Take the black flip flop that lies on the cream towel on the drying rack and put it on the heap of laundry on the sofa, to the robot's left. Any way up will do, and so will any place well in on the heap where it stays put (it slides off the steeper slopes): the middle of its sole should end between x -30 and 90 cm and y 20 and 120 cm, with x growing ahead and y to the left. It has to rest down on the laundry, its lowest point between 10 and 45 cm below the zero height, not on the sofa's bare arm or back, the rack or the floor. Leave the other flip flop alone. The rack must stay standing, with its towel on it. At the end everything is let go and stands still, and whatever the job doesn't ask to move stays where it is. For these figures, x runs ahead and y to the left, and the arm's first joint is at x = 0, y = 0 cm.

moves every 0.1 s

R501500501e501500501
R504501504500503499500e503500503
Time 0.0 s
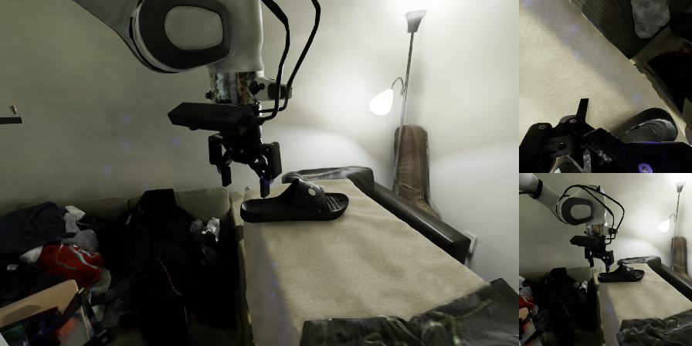C520 R491550361501600508417496555087e396442296

R510501508500507497500e506500506
R516501515500512495500e510499510
R522502522500516493500e514499514
R527502528500519491500e518500519
R531502534500521490500e522500523
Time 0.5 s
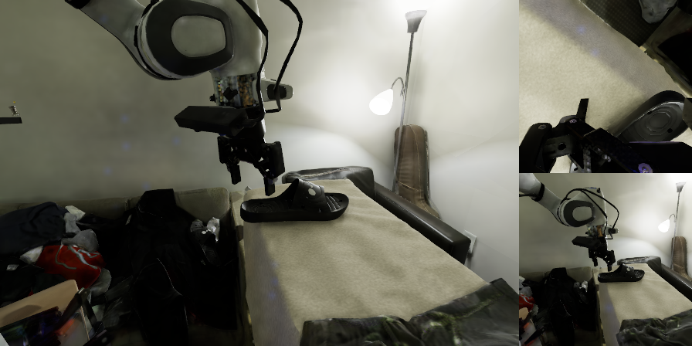C520 R496551366508599509427500568087e398442298

R534503539502523490500e524501526
R534503544504524490500e526502529
R534504548505525490500e526503530
R532504551507525490500e526504531
R528504553509524490500e525505531
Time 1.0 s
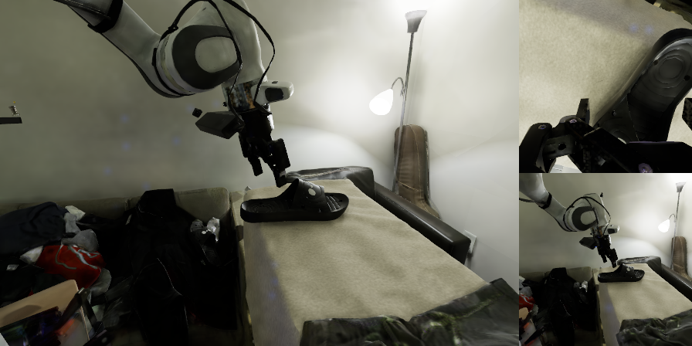C520 R505552381523597511450502587087e405442307

R525504554510523491500e523506531
R521503552511521493500e521507529
R518503550511519494500e519507527
R515502545511517495500e517507525
R513502539510514496500e515507521
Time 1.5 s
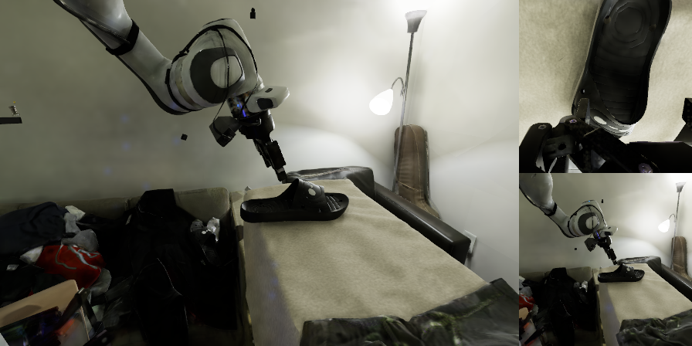C520 R510554398533593517473492596087e411444315

R510501532508511497500e512506517
R508500523505507498500e509504513
R507499515503504498500e506503509
R506498510502502498500
R506497506
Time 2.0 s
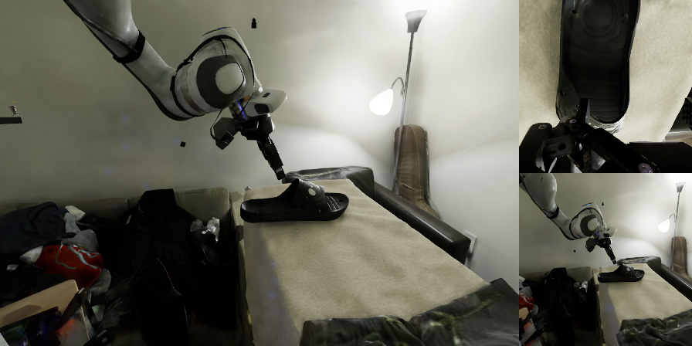C520 R510555405535592519480487597087e414445319

R506497504
R506497504
R506497504
R505498504
R503499503
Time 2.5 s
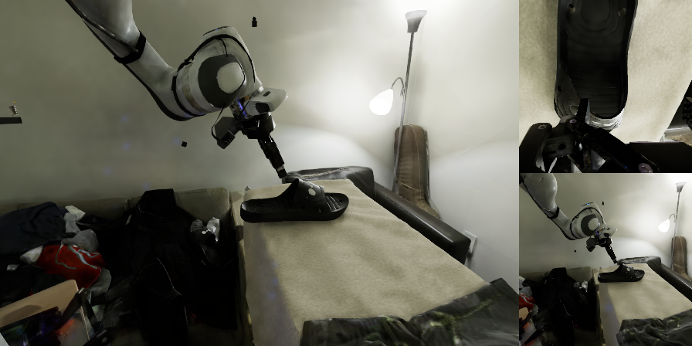C520 R512554405537591520480487597087e414445319

R502500502
hold
hold
hold
hold
hold
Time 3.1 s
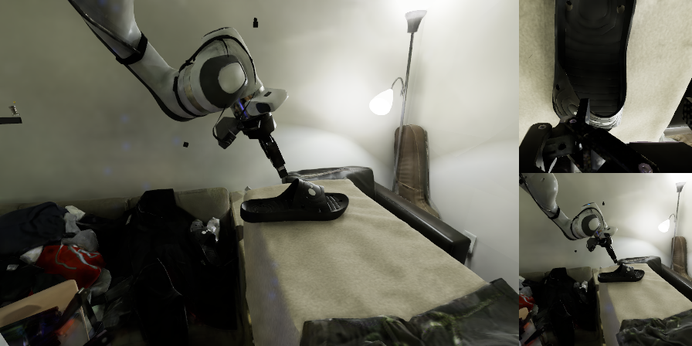C520 R512554406537591520480487597087e415445320

R504511501499501501461
R509522503499501501461
R513531505499502501463
R515534507499502501474
R514531507499502501484
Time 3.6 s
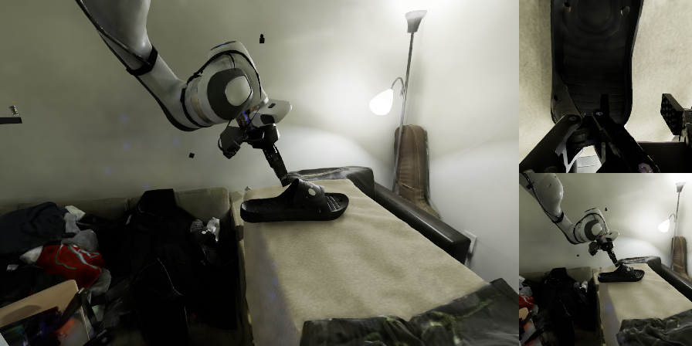C520 R514562406536592518482488598050e418447324

R511522506499501501495
R510516505
R509512504
R508510503
R507509502500501501500
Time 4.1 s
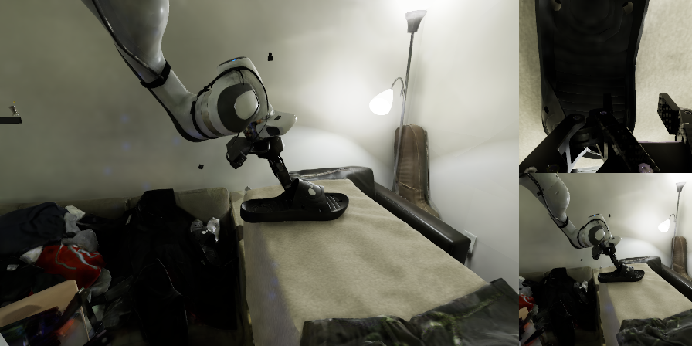C520 R517568408536592517482489598047e422450329

R506508502
R506508502
R505509502
R505507501
R504506500
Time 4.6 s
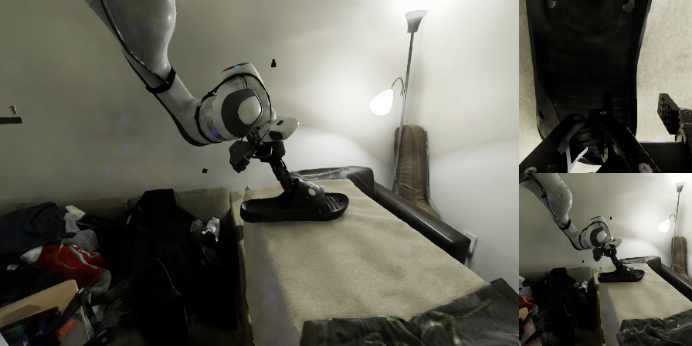C520 R518571409536592516482489598047e424452331

R503504500
R502502500501502501460
R502501500501502501460
R502500499501501501460
R501500499500501501466
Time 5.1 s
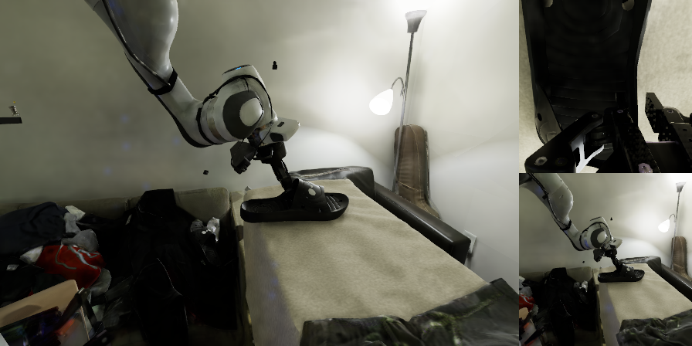C520 R519572409536592516483489598018e425452332

R501500499500501501476
R501500499500501501486
R500501499500501501494
R500501499500500501495
R499501500500500501495
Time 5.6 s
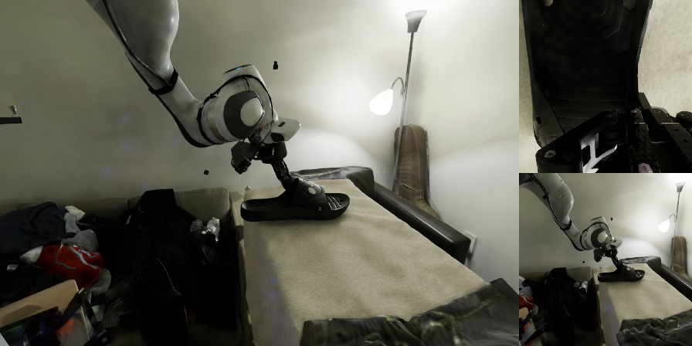C520 R520572409536592516484489598004e425452332

R499500500500500501495
hold
hold
hold
hold
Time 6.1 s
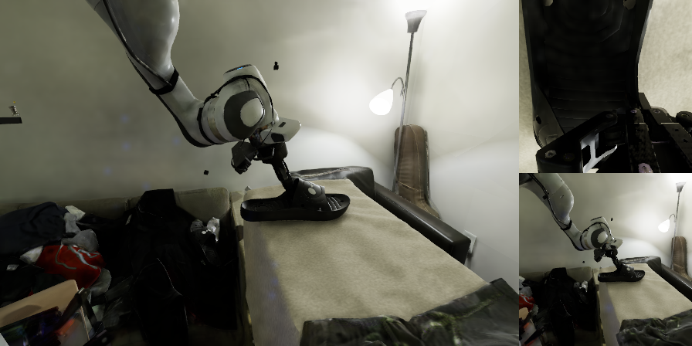C520 R520572409535592516485488598004e425452332

hold
hold
hold
hold
R491488503500499500496
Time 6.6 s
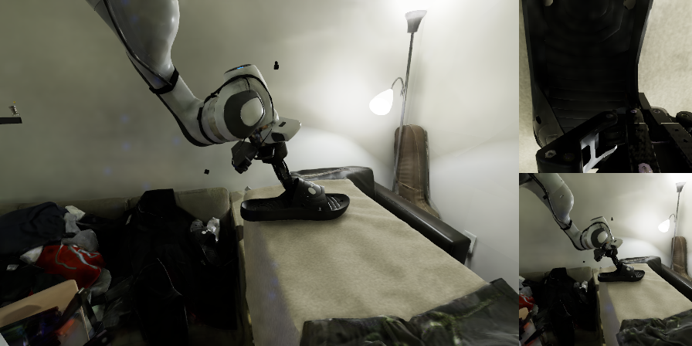C520 R519572409535592516484489598004e425452331

R483475507500498500496
R466464514501493500496
R453454519502488500496
R442449520503484500496
R436449518503481500496
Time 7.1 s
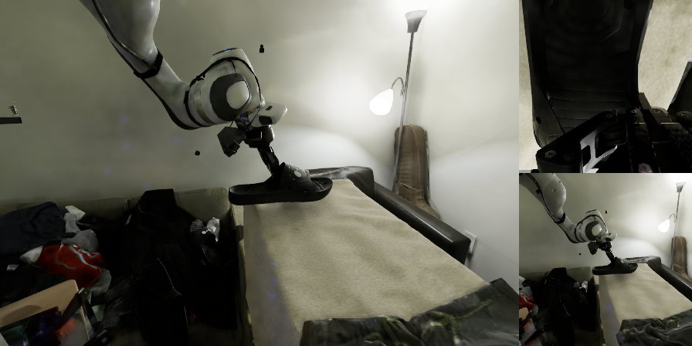C520 R510563417532592520474488596004e420449328

R434451514503480500496
R435453513503479500496
R436454512503479500496
R438455512503480500496
R441457511502483500496
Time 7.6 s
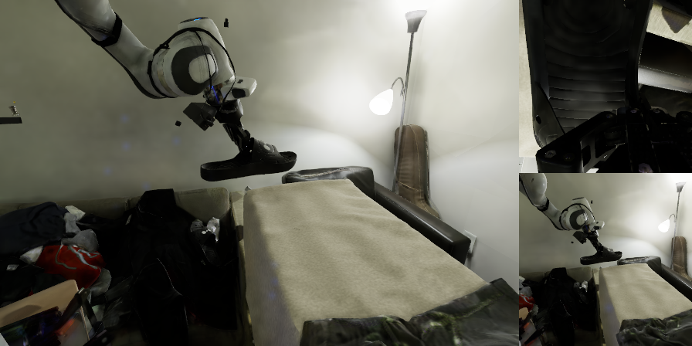C520 R487547427524592531450484585004e408444319

R445459511502486499496
R463470504502491499496
R479482498502496499496
R493492492
R500497490
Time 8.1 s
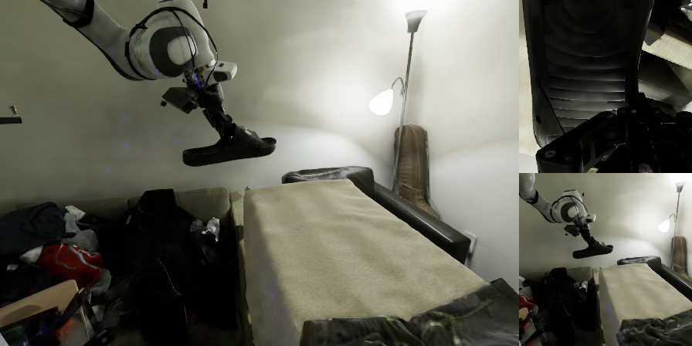C520 R473538432519592535440483578004e402442313

R501498491
R502496492
R502495493
R501495495
R500497498
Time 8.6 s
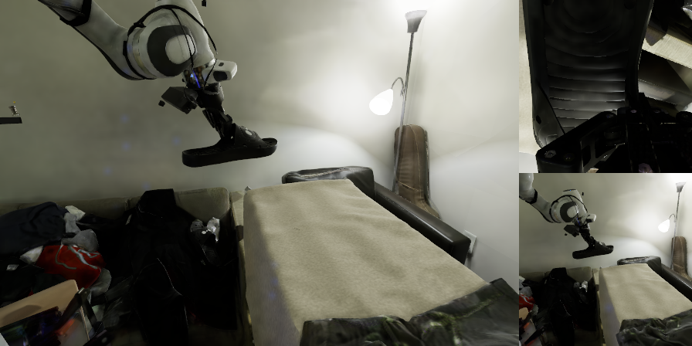C520 R473537429519592535440483578004e402442312

hold
R499500503
R500501504
R501501503
R502501502
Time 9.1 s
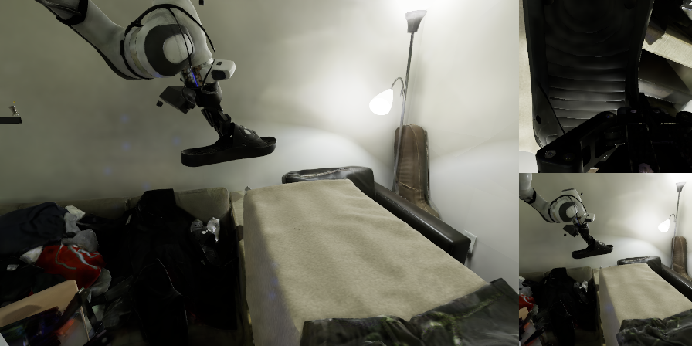C520 R473536429520591536440482578004e401442311

R502501502
R502501502
R501502502
R501502502
R501502502
R501501502
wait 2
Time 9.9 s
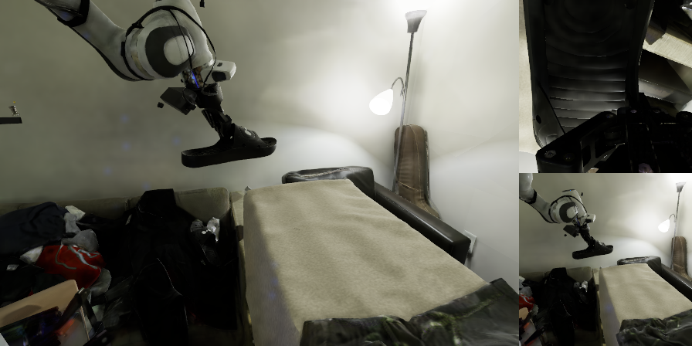C520 R473537430520591536440482578004e402442312

hold
R501499501
R500501504499499500496e502501503
R496508512499497499496e506502511
R490520524498493499496e511504522
R483535538498488498496e517508536
R474551551497483497496e523513550
R464566562496479496496e526520563
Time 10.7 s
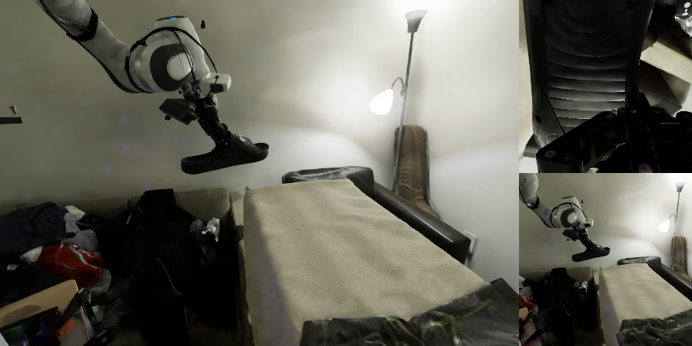C520 R466546440517591537432484571004e405444320

R453581570496476496496e527528574
R442593573496473497496e526537582
R431604572497471497496e522548587
R451577552498478498496e516538565
R444582547499478498496e511546564
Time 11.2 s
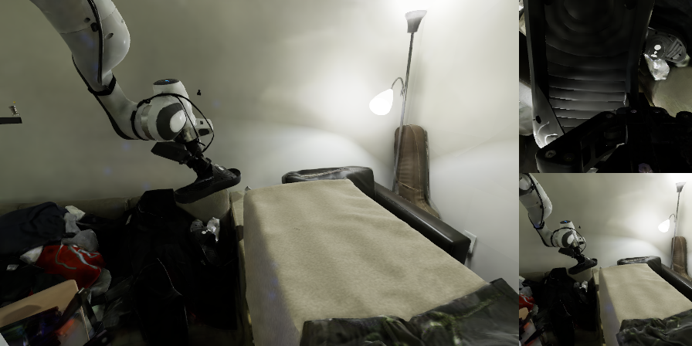C520 R442579462508593537413488548004e412457346

R433589542500476499496e506553564
R413603538500472499496e501565568
R431581528500479500496e500553552
R424588521501479501496e496561551
R421591513502478501496e492567548
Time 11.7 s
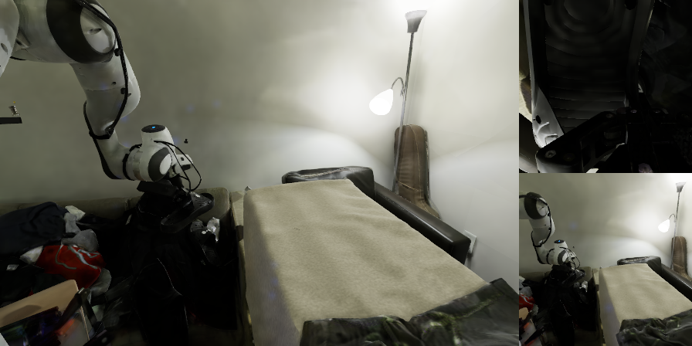C520 R416609470498593537404488525004e411473366

R411598504502476502496e488574546
R404603495502476503496e484580543
R432574496502484502496e488561529
R439567493503486502496e488558523
R447558490503487502496e489553517
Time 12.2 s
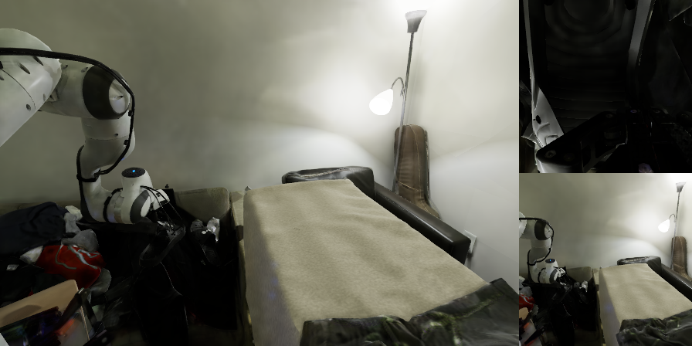C520 R382645466485593535401485497004e405499380

R449553486502488503496e489549513
R454546485502491503496e490543510
R465532490502493502496e492532506
R480516498502495501496e496519503
R491504504502497501496
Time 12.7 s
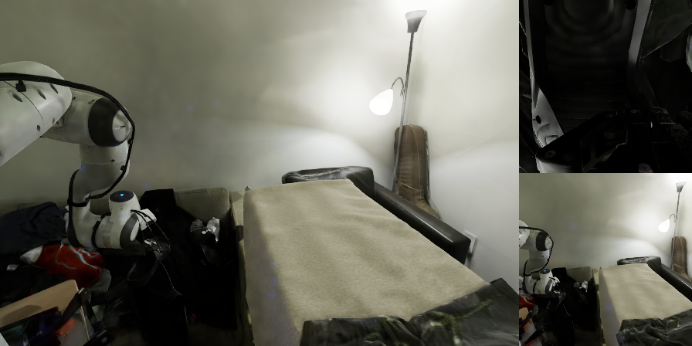C520 R368660459480592534402483489004e400512383

R499497507
R501495506
R501495503
R500496501
R500497500
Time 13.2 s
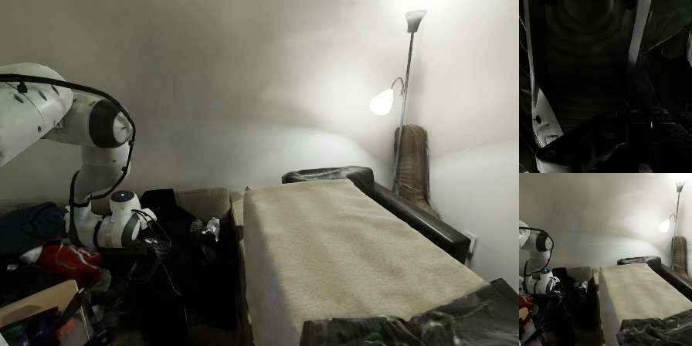C520 R369660461480592535402483488004e400513383

R499497500
R498498499
R498499499
R499499498
hold
